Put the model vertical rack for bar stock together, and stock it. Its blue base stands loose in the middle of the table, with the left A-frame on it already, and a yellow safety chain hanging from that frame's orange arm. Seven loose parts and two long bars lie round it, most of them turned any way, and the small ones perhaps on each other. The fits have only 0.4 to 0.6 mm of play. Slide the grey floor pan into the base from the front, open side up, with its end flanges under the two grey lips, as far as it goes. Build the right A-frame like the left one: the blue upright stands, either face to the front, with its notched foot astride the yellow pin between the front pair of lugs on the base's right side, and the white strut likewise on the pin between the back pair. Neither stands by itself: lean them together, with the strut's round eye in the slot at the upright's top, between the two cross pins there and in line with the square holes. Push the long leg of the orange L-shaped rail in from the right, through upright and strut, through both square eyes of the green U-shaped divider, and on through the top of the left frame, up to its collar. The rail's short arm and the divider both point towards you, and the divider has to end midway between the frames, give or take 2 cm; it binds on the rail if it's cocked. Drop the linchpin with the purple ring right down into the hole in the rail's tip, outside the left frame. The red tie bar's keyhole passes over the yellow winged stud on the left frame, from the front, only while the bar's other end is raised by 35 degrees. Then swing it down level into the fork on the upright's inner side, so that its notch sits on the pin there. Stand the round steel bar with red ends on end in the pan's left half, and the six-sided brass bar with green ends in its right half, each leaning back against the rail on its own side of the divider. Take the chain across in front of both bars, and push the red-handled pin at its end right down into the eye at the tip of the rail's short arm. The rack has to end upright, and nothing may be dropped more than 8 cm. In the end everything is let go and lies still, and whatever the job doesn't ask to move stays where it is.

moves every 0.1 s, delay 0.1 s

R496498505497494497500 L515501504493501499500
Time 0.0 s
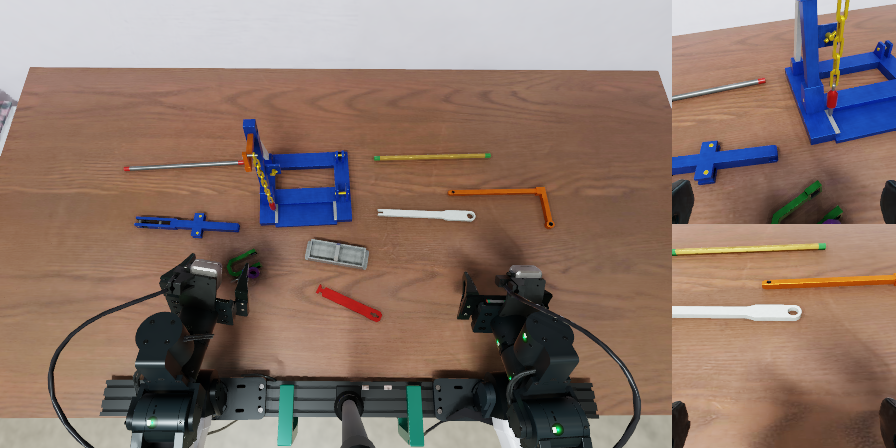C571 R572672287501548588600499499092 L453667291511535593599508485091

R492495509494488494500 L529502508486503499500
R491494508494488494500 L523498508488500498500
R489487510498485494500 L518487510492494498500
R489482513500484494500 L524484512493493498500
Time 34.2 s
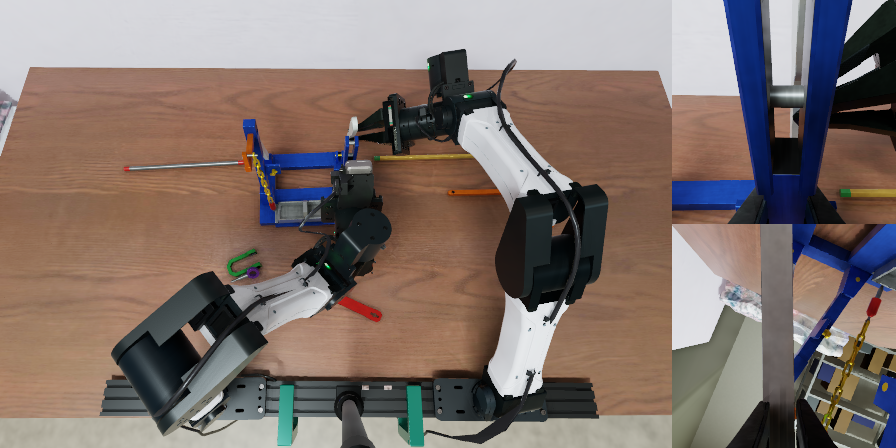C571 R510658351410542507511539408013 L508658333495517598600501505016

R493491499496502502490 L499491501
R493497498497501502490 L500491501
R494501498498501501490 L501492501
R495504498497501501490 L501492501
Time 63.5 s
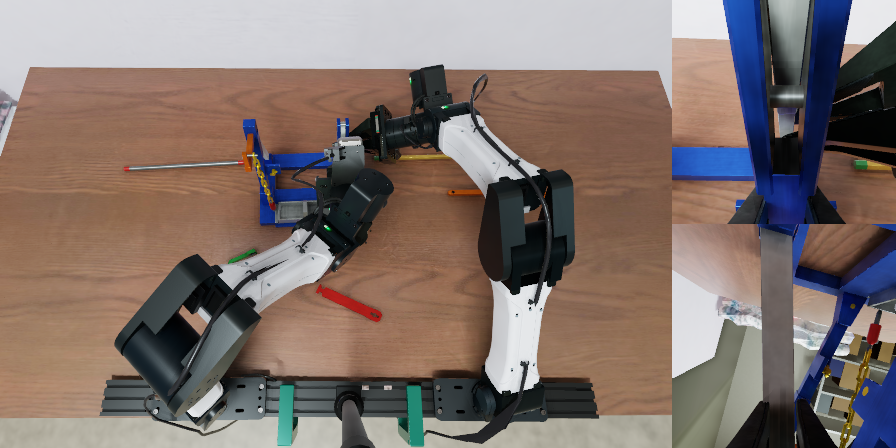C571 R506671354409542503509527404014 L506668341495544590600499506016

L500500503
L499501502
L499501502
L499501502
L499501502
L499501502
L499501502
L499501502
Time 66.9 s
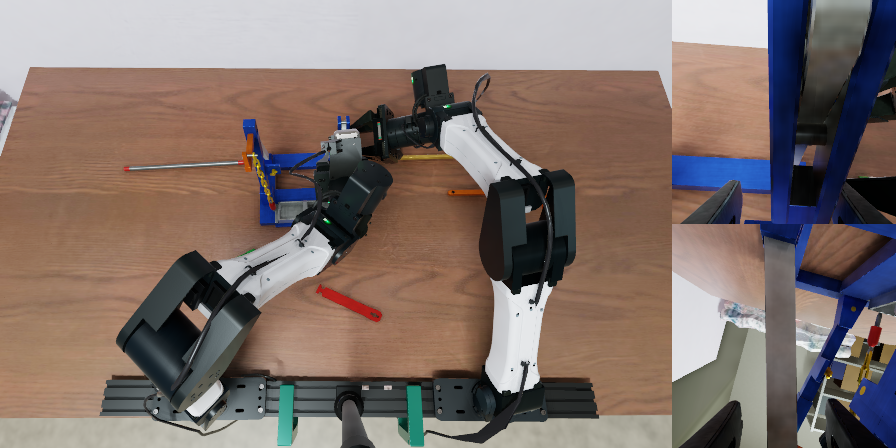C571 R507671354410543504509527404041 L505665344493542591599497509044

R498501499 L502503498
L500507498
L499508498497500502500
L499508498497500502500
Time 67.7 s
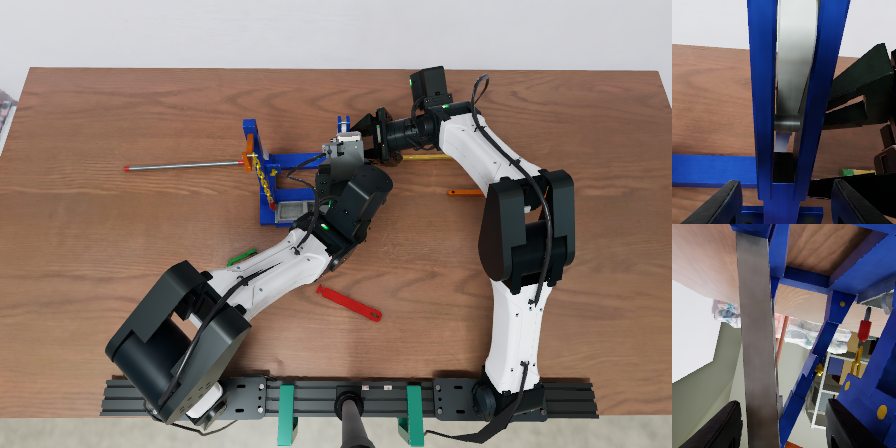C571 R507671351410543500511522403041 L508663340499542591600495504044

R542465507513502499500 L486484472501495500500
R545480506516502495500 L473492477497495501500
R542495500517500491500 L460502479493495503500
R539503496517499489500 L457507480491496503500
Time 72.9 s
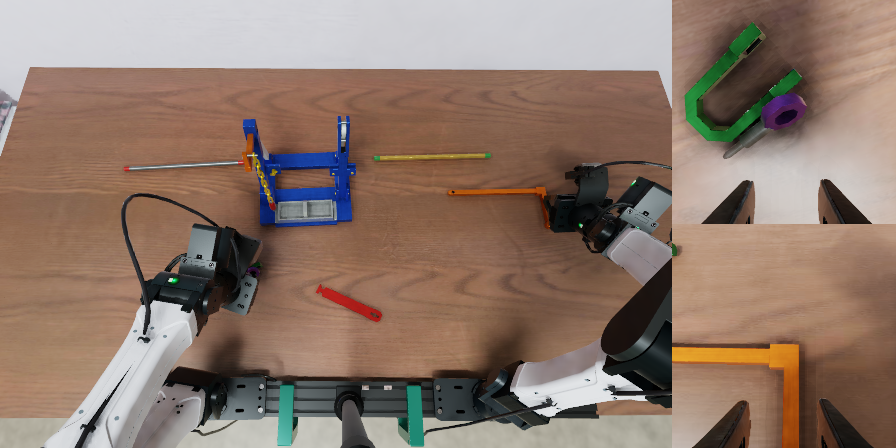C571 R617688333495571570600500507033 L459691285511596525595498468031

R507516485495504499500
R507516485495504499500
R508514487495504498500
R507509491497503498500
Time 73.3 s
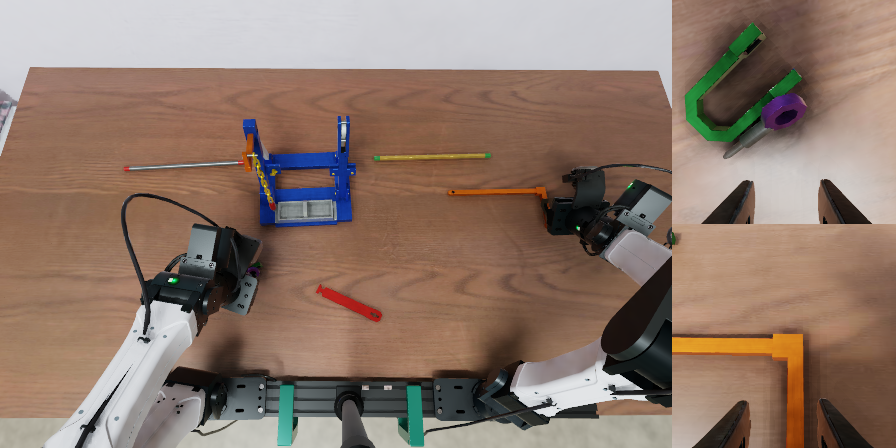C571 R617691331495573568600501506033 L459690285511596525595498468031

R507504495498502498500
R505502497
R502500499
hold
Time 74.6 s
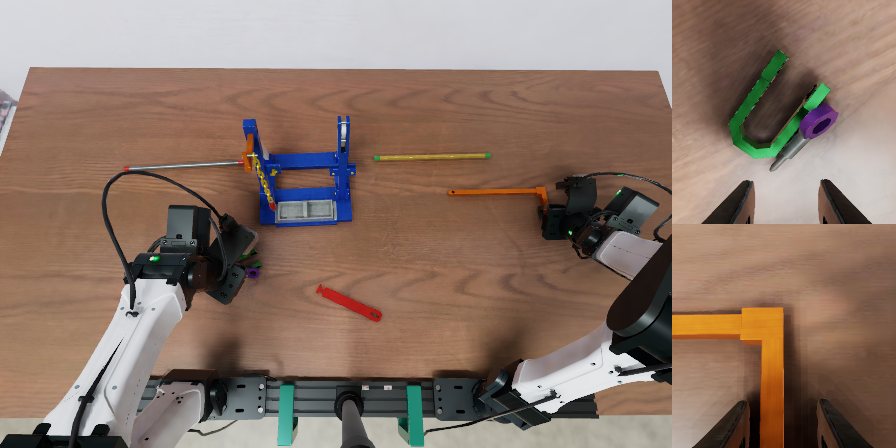C571 R619699332498574567600499504033 L454687290513597522585501447031

R498499509 L500484523505532498494
R498499509 L500484523505532498500
R498499509 L499484522505532497500
R498498506 L499488523505531497500
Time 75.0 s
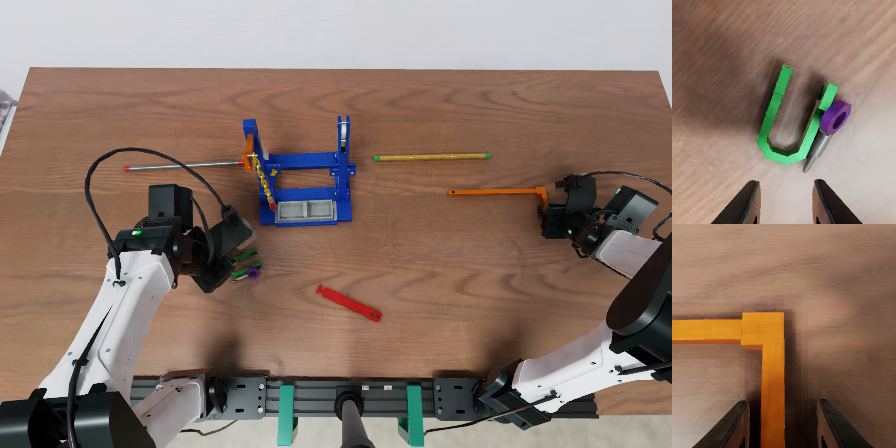C571 R619699332498574567600499504033 L452685294518597518570501428026

R499499504 L500492523506530497500
R500499502 L505502517505523497500
R500499502 L508507511503515497500
R501499501 L510510507502509496500
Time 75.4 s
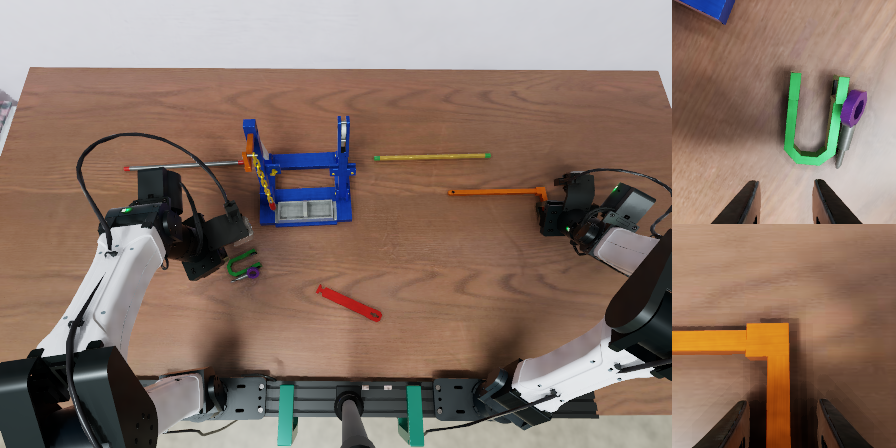C571 R619699333498574567600500503033 L449685299522596514547502412026

L510511505501506496500
L512512501499504496500
L512512499498503496500
L511511499498503496500
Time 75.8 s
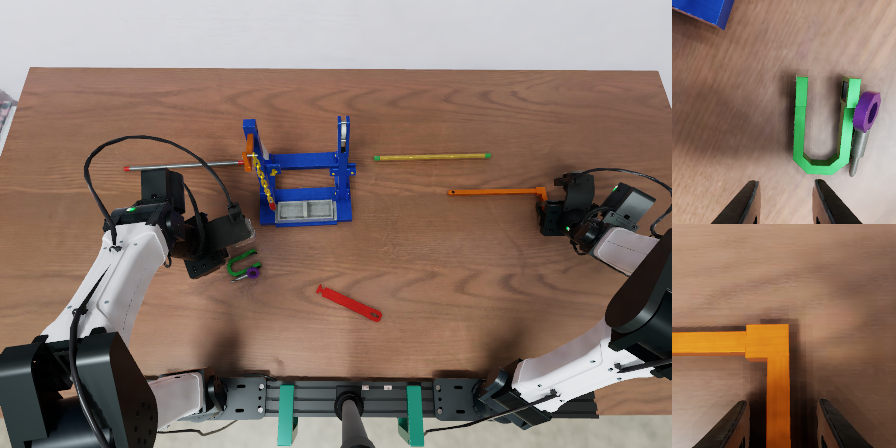C571 R619699334498574567600500503033 L449687300522596515543504410026

L512512499498503496500
L512512499498503496500
L512509499498503496500
L512506500499503496500
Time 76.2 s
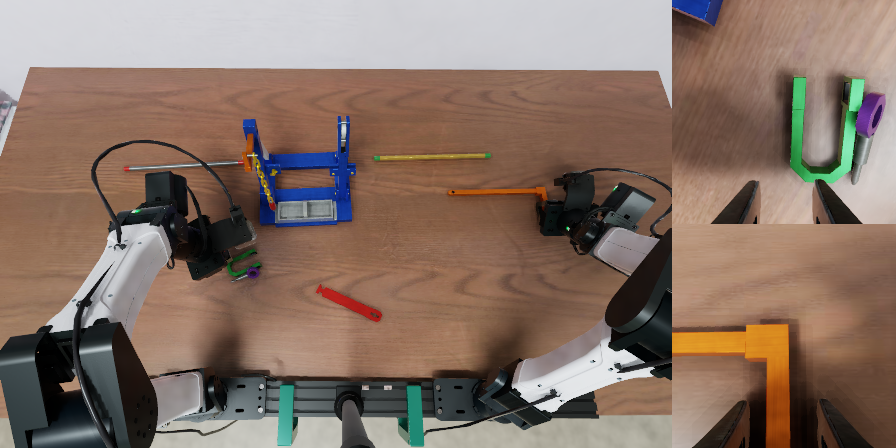C571 R619699334498574567600500503033 L450690300523596514543503410026

L511504501499503496500
L511503500499502496500
L511503500499502496500
L511503500499502496500
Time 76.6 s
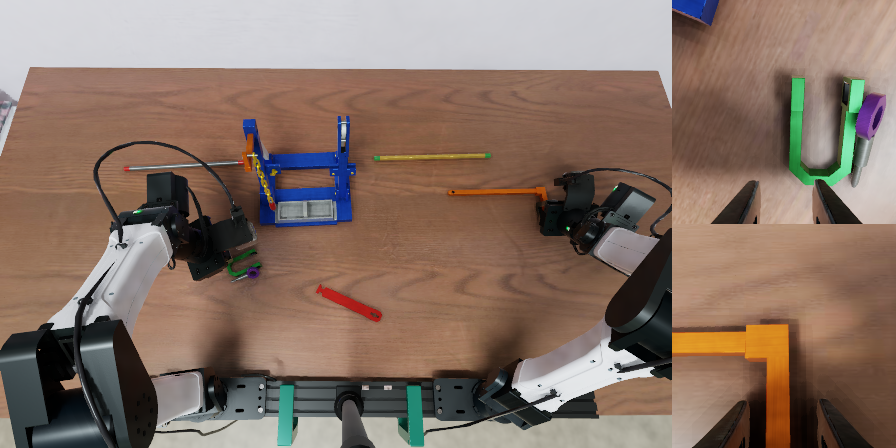C571 R619699334498574567600500503033 L450691300523596514543503410026

L509503500499502496500
L506502500499501497500
L503500501
hold
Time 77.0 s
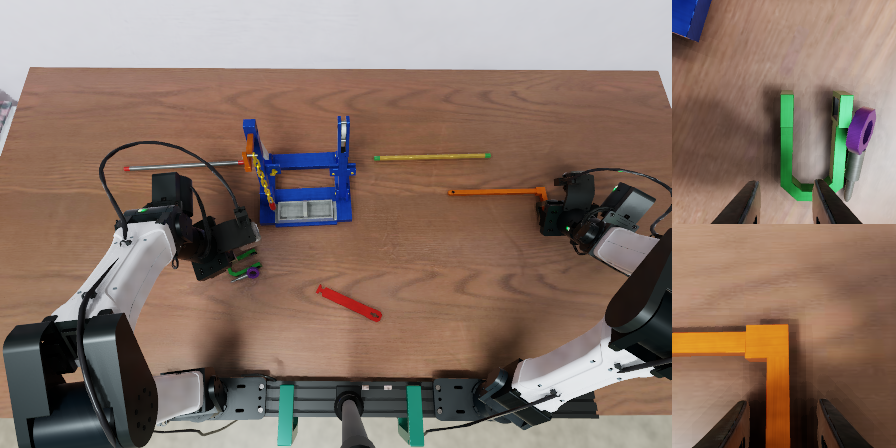C571 R619699334498574567600500503033 L452691299526596512541500409026

hold
hold
hold
R500499500500501500467 L501506502
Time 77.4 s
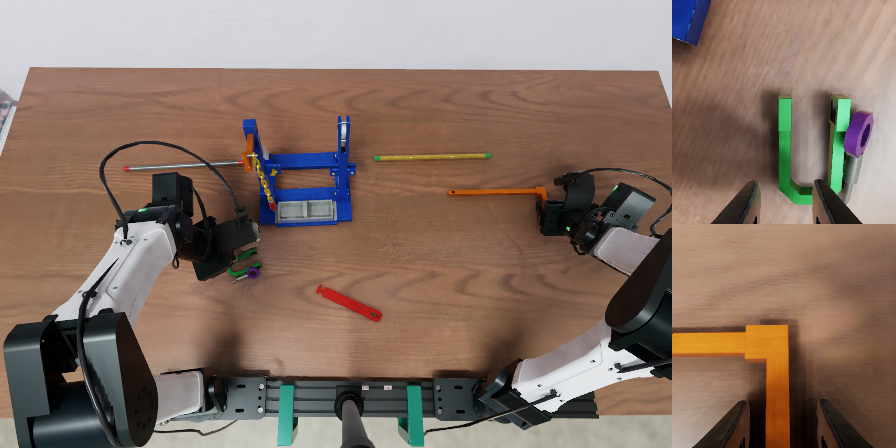C571 R619699334498574567600500503033 L453691299527596512541500409026

R500499500500501500467 L503511502
R500499500500500500489 L504515500
R500499500500500500491 L503515496
R500499500500500500491 L502511496
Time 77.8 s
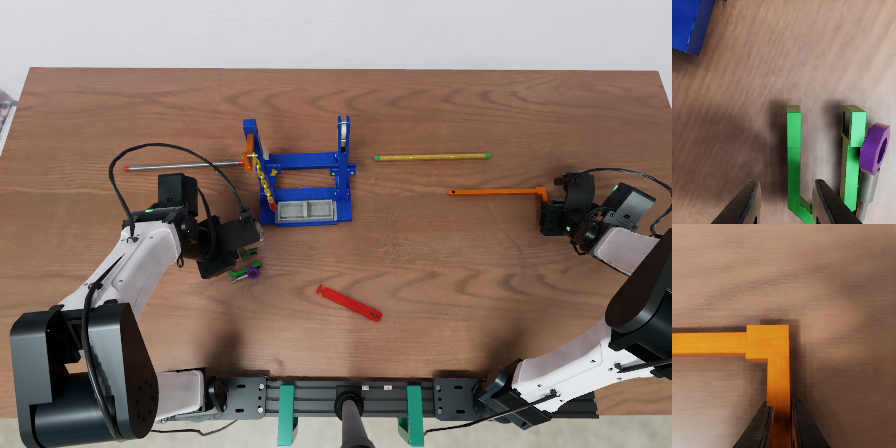C571 R619699334498574567600500503010 L454694301527595514539502408026

R500499500500500500491 L501509497
L501509498
L501511498
L501511496
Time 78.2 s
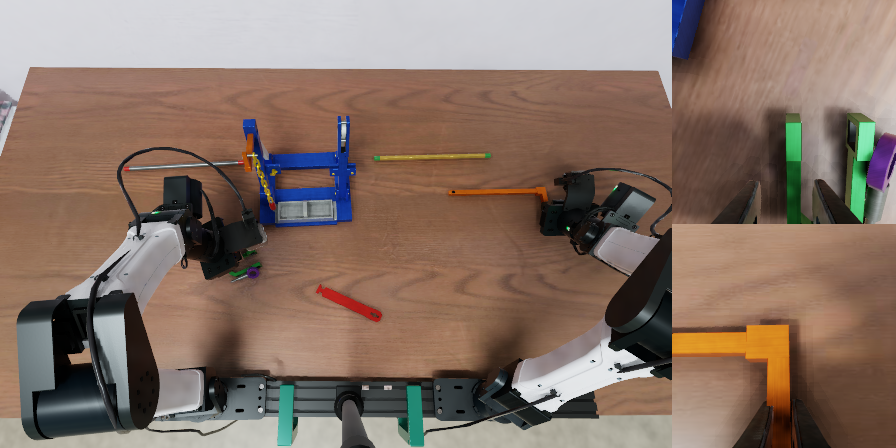C571 R619699334498574567600499503010 L454697301527595514539502408026

L501509496
L500506496
L499504497
L499503497
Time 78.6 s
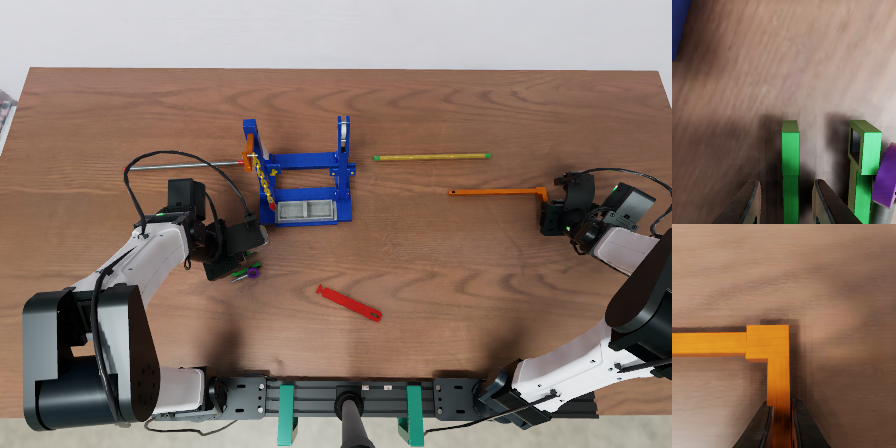C571 R619699334498574567600499503010 L455699301527595513539501408026

L499502497
L499502497
L499502497
L499502498
L499501499
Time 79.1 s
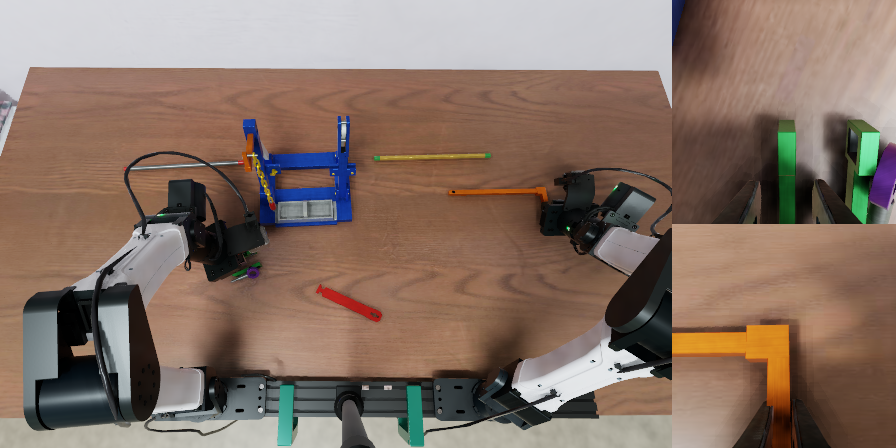C571 R619699334498574567600500503010 L455700301527595513540501408026

hold
hold
L499500500501500500474
L499500500501500500474
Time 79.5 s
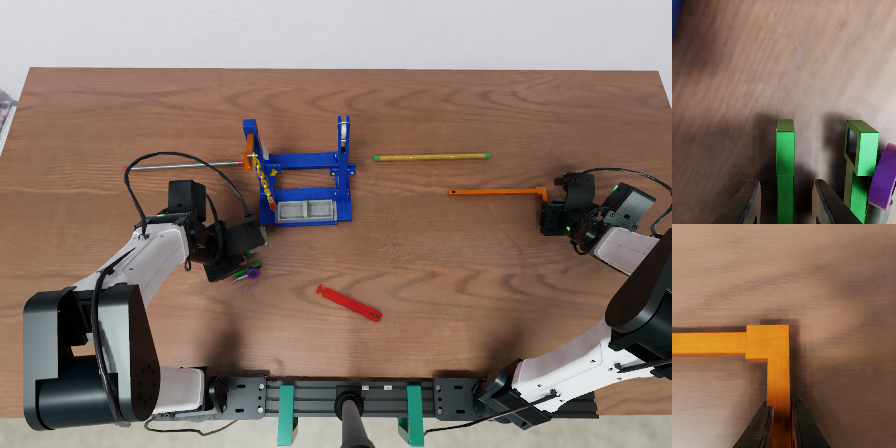C571 R619699334498574567600500503010 L455700301527595512541500409016

L499500500500500500494
L499500499500500500495
L499500499500500500495
hold
hold
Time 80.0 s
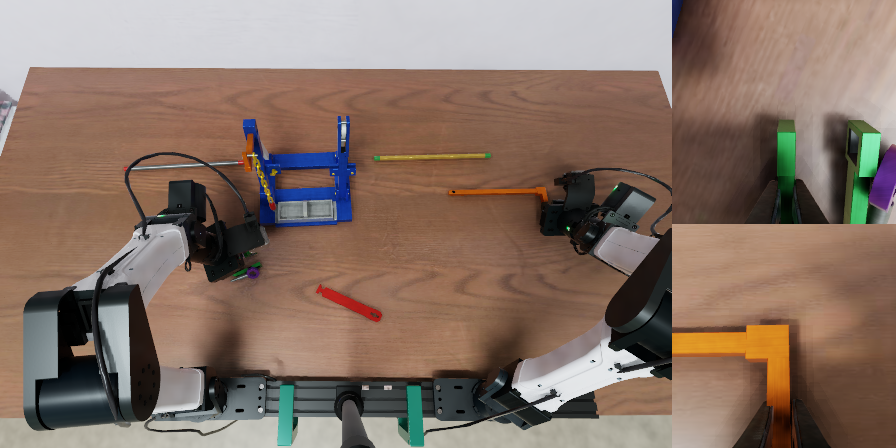C571 R619699334498574567600500503010 L455700301527595513541500409006

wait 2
L498496507502498500495
L497493514503496500495
L496492516503495500495
L495492519503493500495
L493491522503491500495
L491491526503490500495
L490491527503489501495
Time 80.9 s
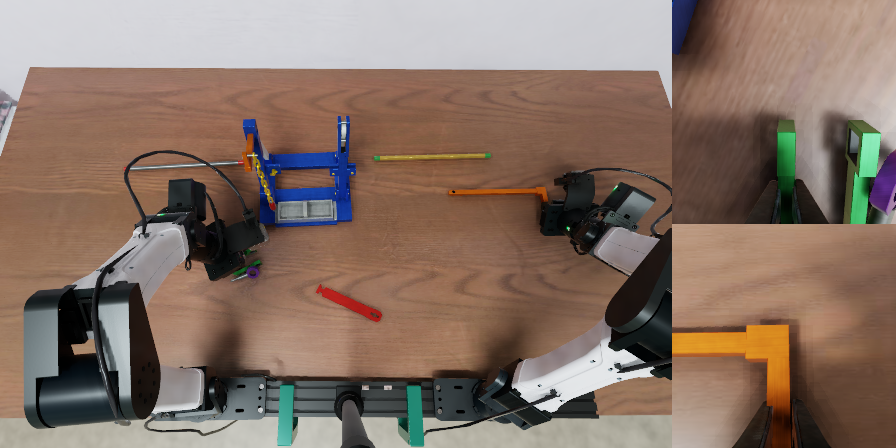C571 R619699334498574567600500503010 L455700301527595513544500410006

L489492527503489501495
L490492524503490501495
L490494522503489501495
L489496521502488501495
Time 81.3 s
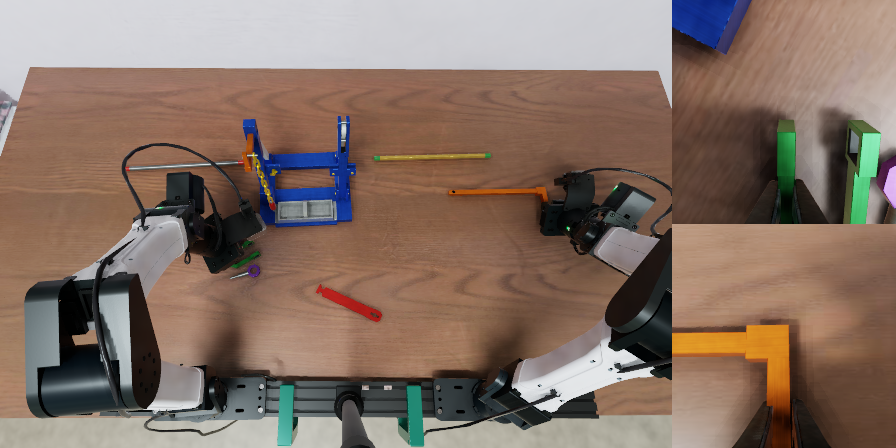C571 R619699334498574567600500503010 L453699305526595515551500414006

L490497519501489501495
L490497518501491501495
L490498516502492501495
L490500516502493501495
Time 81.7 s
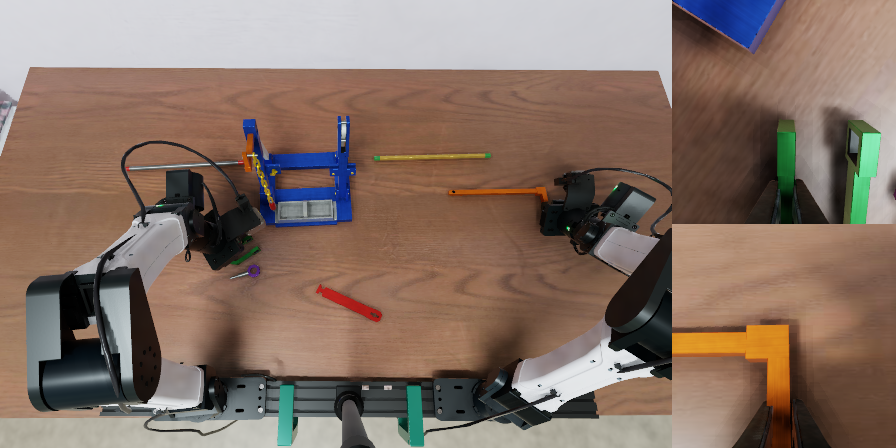C571 R619699334498574567600500503010 L453700307525595516558499418006

L491500514501494501495
L492500512501495501495
L492500512501496502495
L492500511501497502495
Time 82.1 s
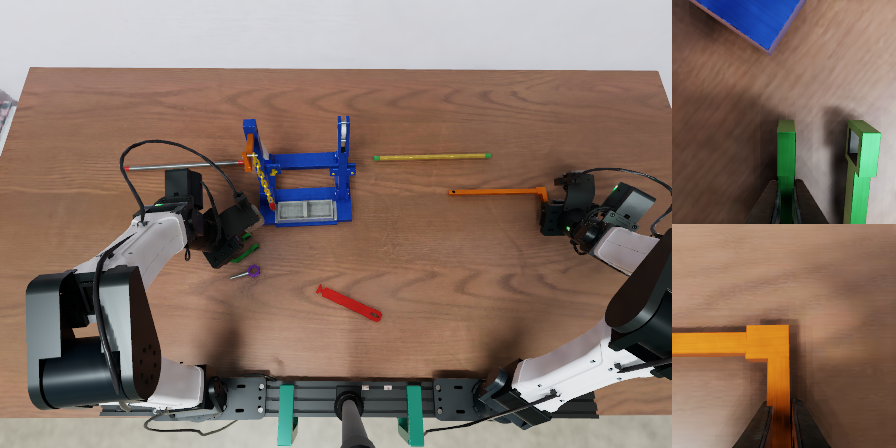C571 R619699334498574567600500503010 L452700308525595517561499421006

L492500511501497502495
L492500511501497502495
L493500509501498502495
L494500505
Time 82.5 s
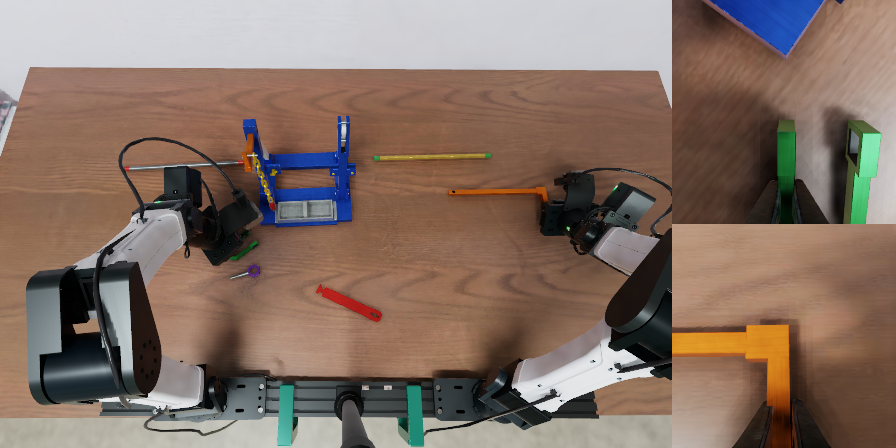C571 R619699334498574567600500503010 L452700310525595518562499422006

L496500503
L497500502
L498500501
hold
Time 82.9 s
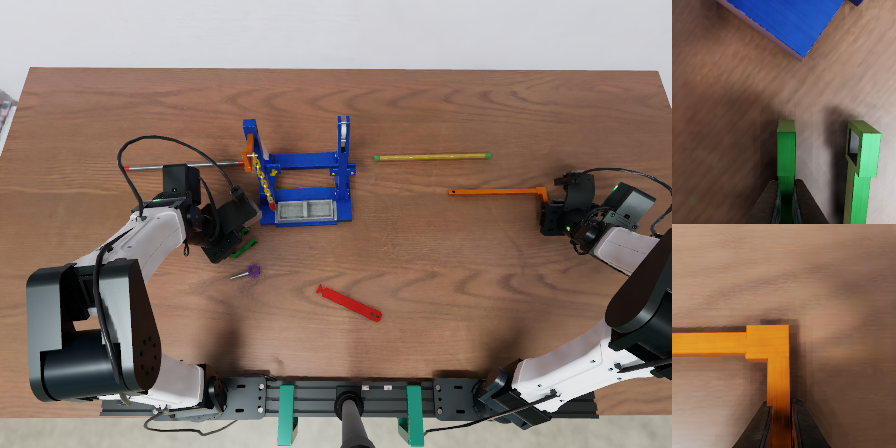C571 R619699334498574567600500503010 L451700311524595519563500422006

hold
hold
L499500500500500500520
L499500499500500500520
L500499499500500500513
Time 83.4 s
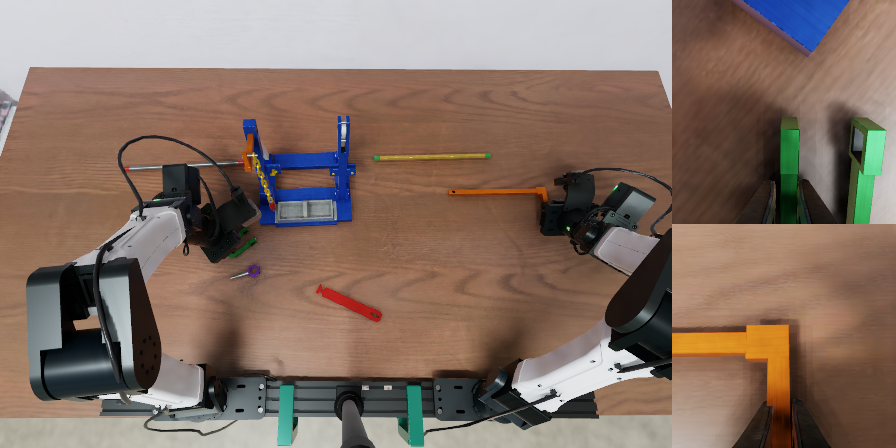C571 R619699334498574567600500503010 L450700311522596519563501422018

L502499498
L502499498
L502499498
L500484498502500499535
L497470497503500499535
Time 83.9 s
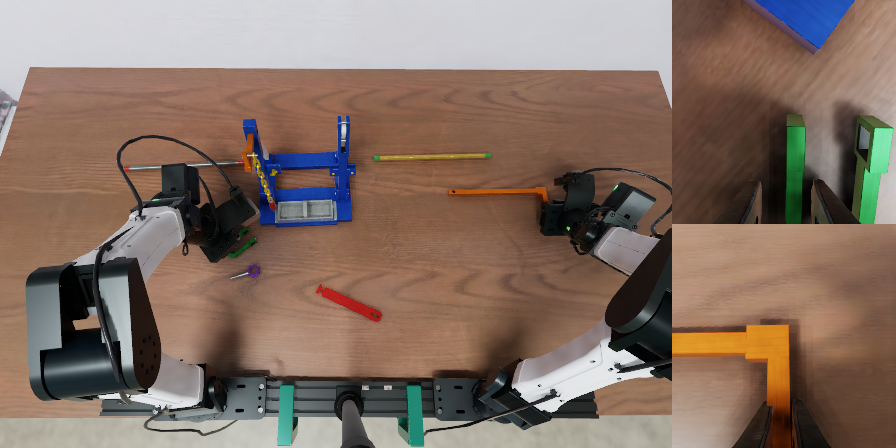C571 R619699334498574567600500503010 L449700311522596519563501423034

L498473493507500492516
L500480495511501487500
L505490492510502485500
L512495486510504482500
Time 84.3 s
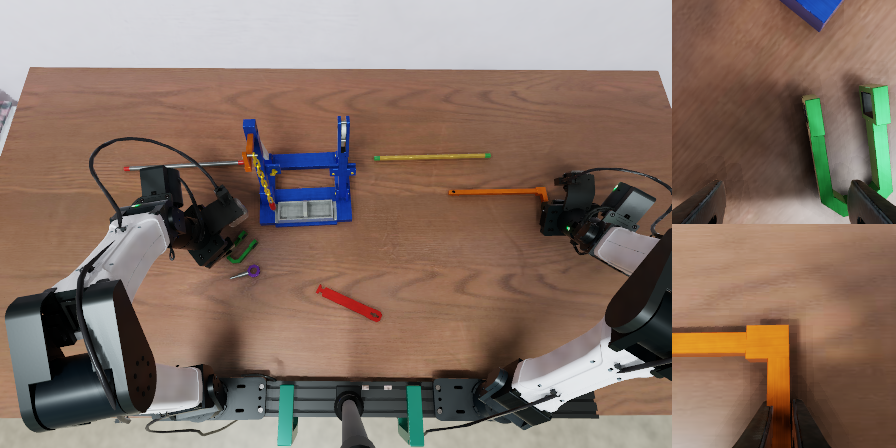C571 R619699334498574567600499503010 L446695309524594523566501425060

L514491489514505479500
L513486490518504477500
L515482491520505477500
L517485496519505479500
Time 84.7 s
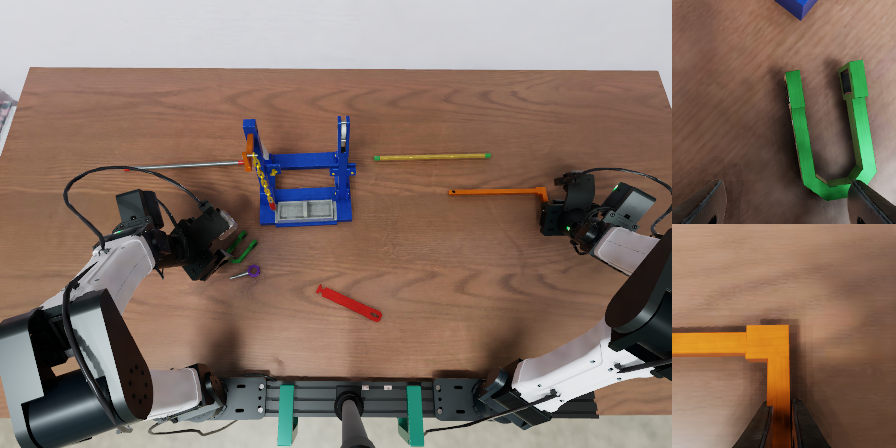C571 R619699334498574567600499503010 L445696305537587532567498426060

L518487503517506482500
L517490503513505486500
L516492499507504489500
L515495495503504491500
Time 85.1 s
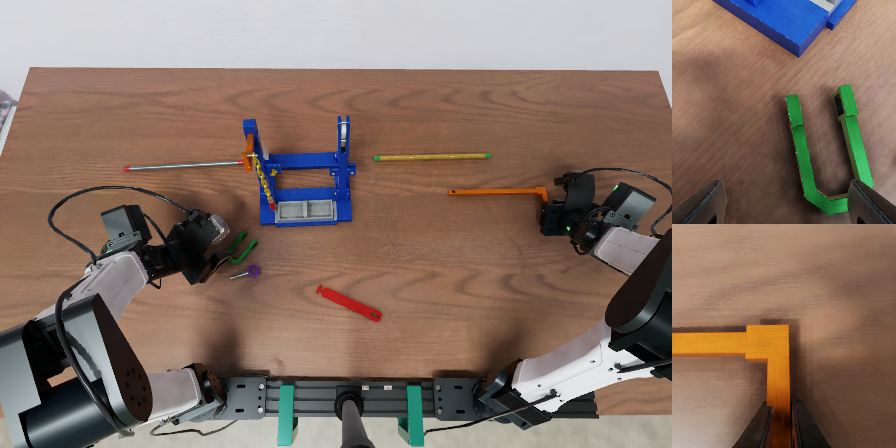C571 R619699334498574567600499503010 L446694306548575545566503425060

L512496496502503493500
L511497496502503494500
L510497496502502494500
L508498497501502496500
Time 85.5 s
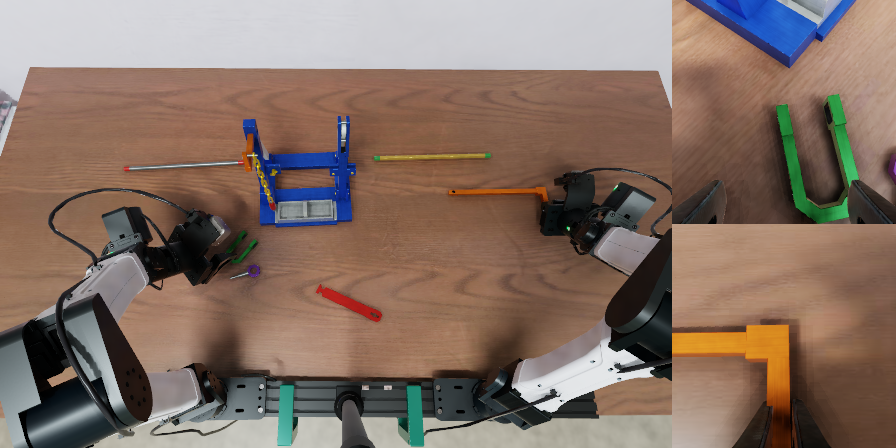C571 R619699334498574567600499503010 L448693306552572545565501424060

L505498499501501497500
L503498500
hold
hold
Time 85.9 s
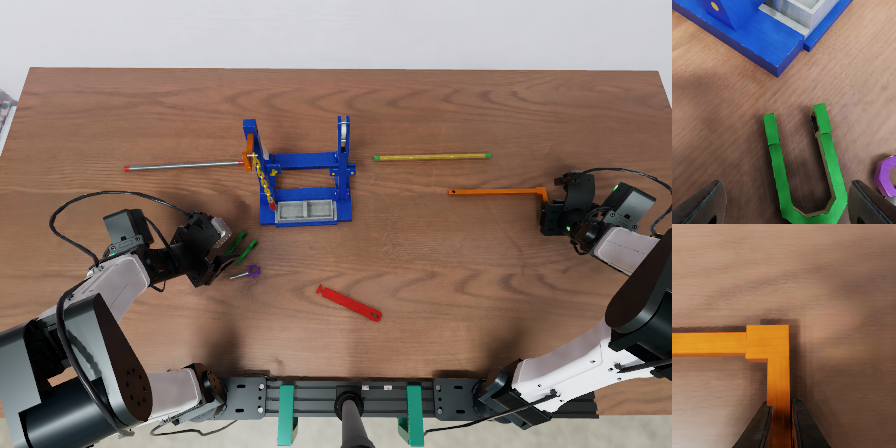C571 R619699334498574567600499503010 L449693305555570546564500423060

hold
hold
L502495495501493501500
L503490491502486501500
L504492490500484501492
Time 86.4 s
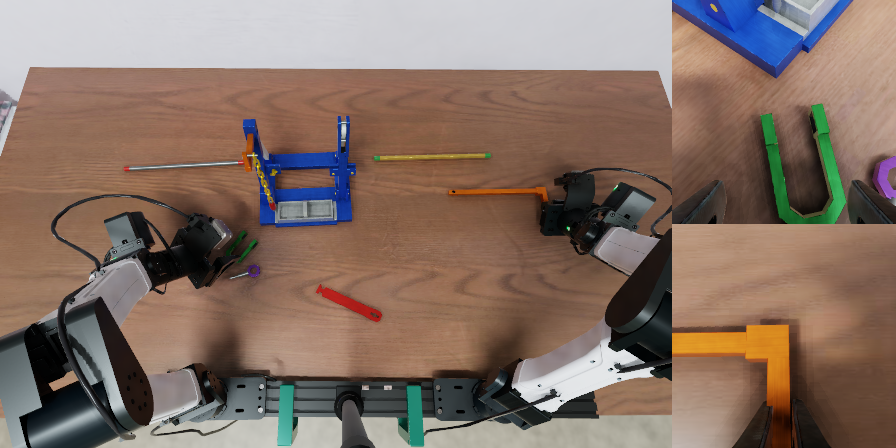C571 R619699334498574567600499503010 L450692304554569549566502425060

L502498495497485500492
L502507496494486499500
L500509496494488499500
L499505498495491500500
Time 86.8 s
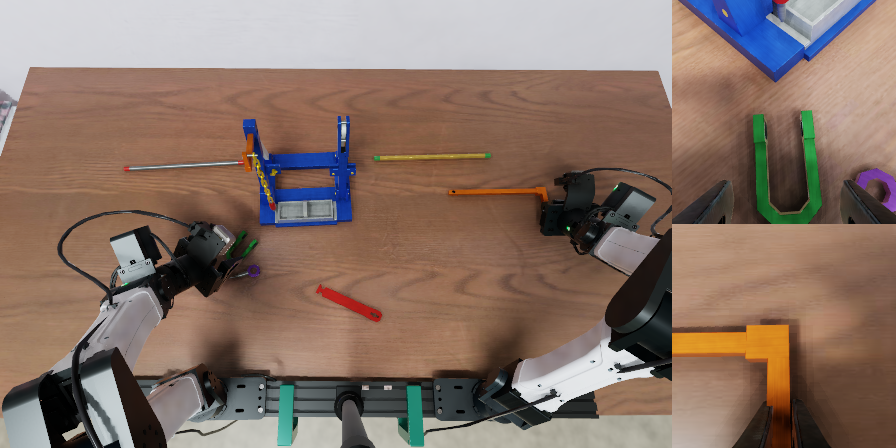C571 R619699334498574567600499503010 L452691302548568556575503433052

L498502500496494501500
L497500501498496502500
L497500501499497502500
L497500501499497502500
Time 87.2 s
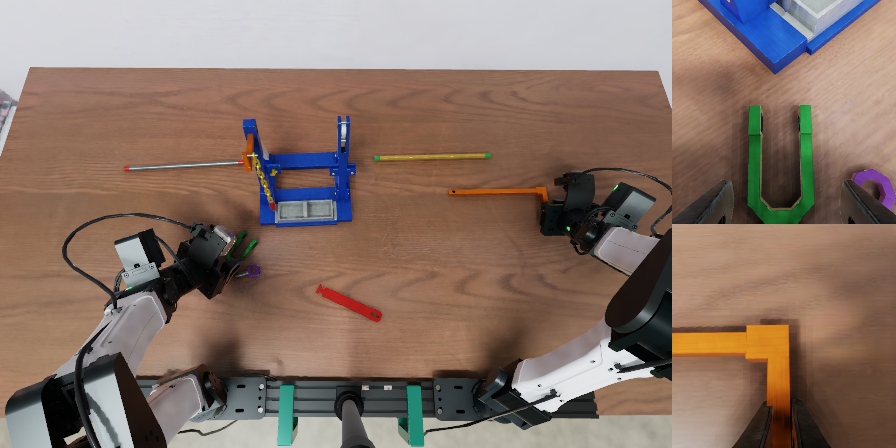C571 R619699334498574567600499503010 L452692302546569556578500437052

L498500501499498502500
L498500501
hold
hold
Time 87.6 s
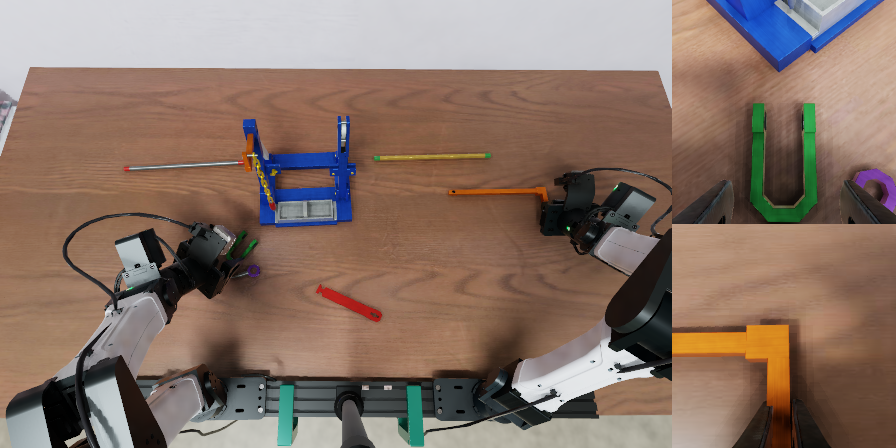C571 R619699334498574567600499503010 L451692302544570556579500438052

hold
hold
hold
L503504504
L505509507
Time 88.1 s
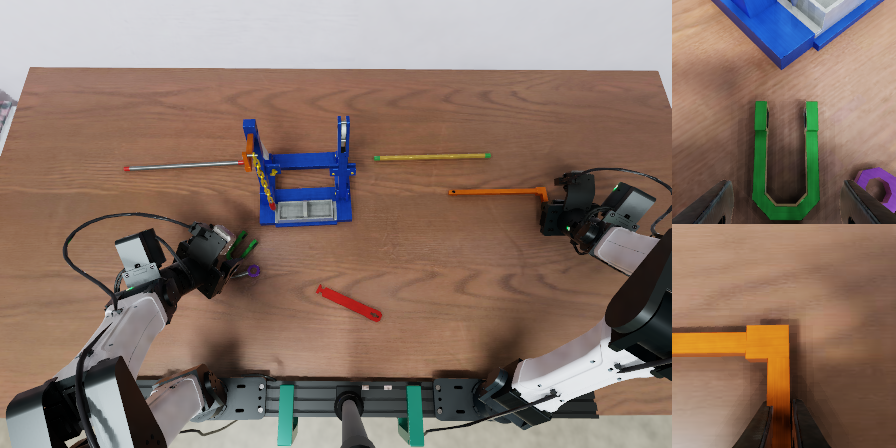C571 R619699334498574567600499503010 L451692302543570557579501438052

L506513506
L505517501497498499500
L504515498496498499500
L503514498496498499500
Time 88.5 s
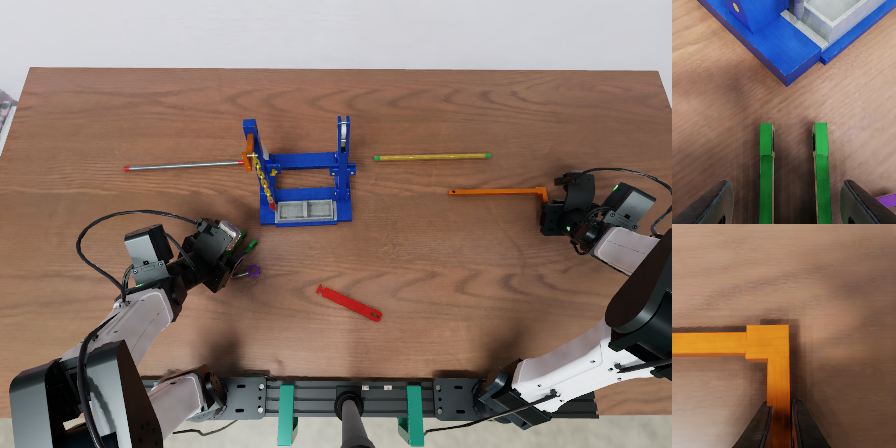C571 R619699334498574567600499503010 L453694305543569559578504438052

L503514499496499499500
L503514499497499499500
L504514499497499499500
L503512498497499499500
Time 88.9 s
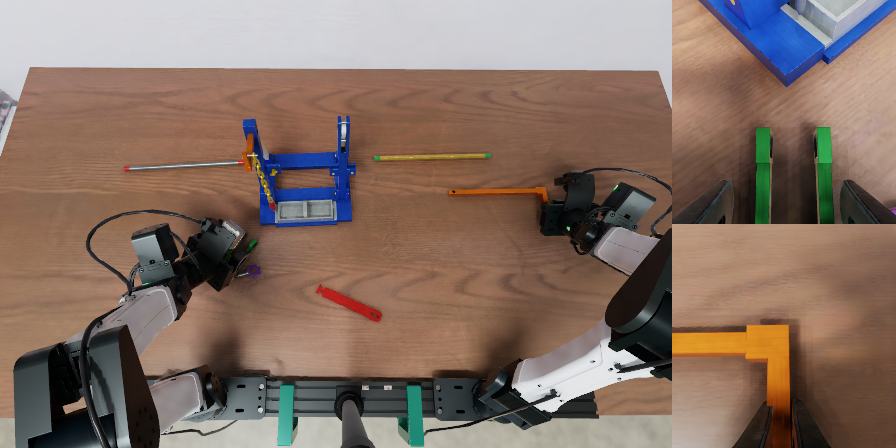C571 R619699334498574567600499503010 L454696306543569559579504438052

L502511497496499499500
L501509496497500499500
L500507496
L500506497
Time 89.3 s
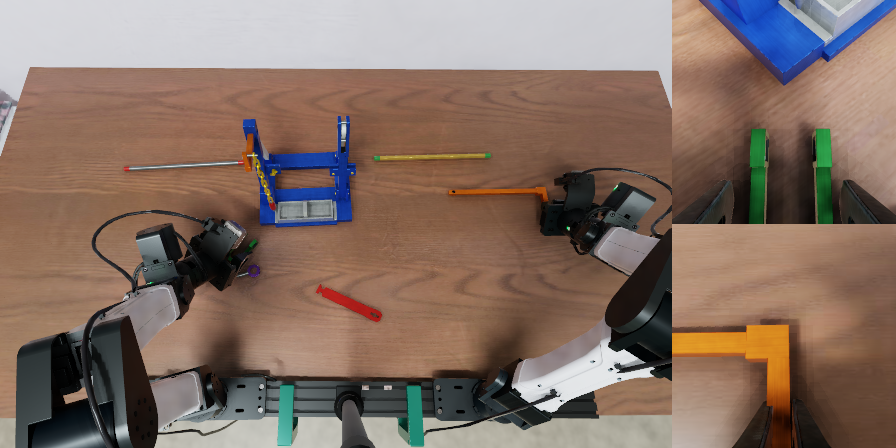C571 R619699334498574567600499503010 L454697307543569558579502439052

L500506497
L500505497
L500503498
hold
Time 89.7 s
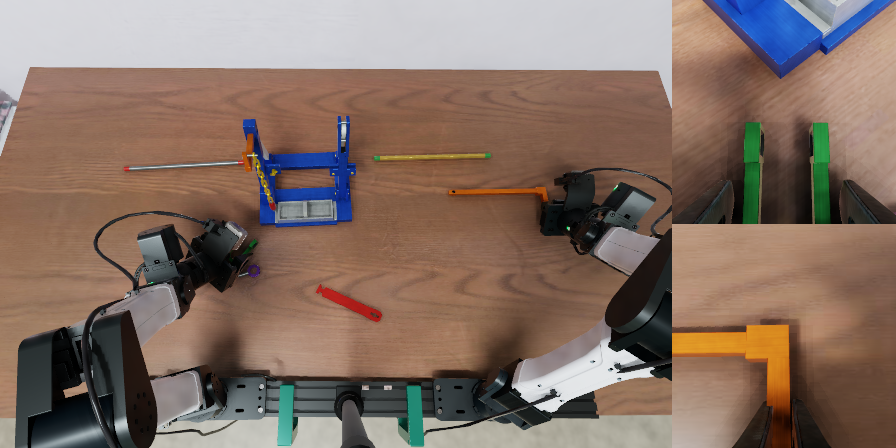C571 R619699334498574567600499503010 L454699306543570557579501439052

hold
hold
L501499500500500500460
L501499500500500500460
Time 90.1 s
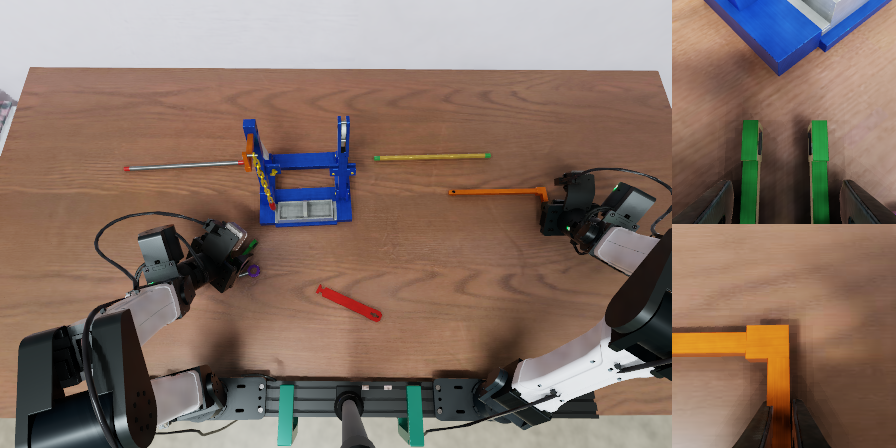C571 R619699334498574567600499503010 L454699306543570557579501439045

L500499500500500500464
L500499500500500500464
L500499500500500500464
hold
